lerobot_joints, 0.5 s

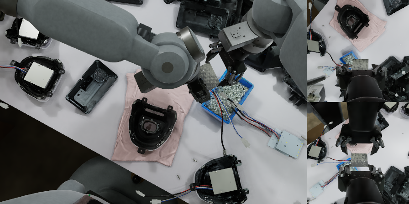R joints 38 71 -95 75 34 12 -69, 484 -65 168, -21 16 -96, 61 79 0, 69. L joints -25 -61 74 -108 38 -36 56, 448 -39 172, 27 -21 -94, 62 78 0, 90. Camera 192 -46 950, 19 10 -98, 48 -88 0
{"right_j1.pos": 38.2, "right_j2.pos": 70.7, "right_j3.pos": -94.7, "right_j4.pos": 75.3, "right_j5.pos": 33.6, "right_j6.pos": 12.5, "right_j7.pos": -68.7, "right_grip.pos": 68, "left_j1.pos": -25.4, "left_j2.pos": -61.0, "left_j3.pos": 74.5, "left_j4.pos": -108.4, "left_j5.pos": 38.3, "left_j6.pos": -35.6, "left_j7.pos": 56.4, "left_grip.pos": 88}

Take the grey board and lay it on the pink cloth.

{"right_j1.pos": 38.3, "right_j2.pos": 70.7, "right_j3.pos": -94.9, "right_j4.pos": 75.3, "right_j5.pos": 33.7, "right_j6.pos": 12.5, "right_j7.pos": -68.6, "right_grip.pos": 28, "left_j1.pos": -25.7, "left_j2.pos": -62.2, "left_j3.pos": 77.3, "left_j4.pos": -107.2, "left_j5.pos": 39.9, "left_j6.pos": -34.1, "left_j7.pos": 53.8, "left_grip.pos": 89}
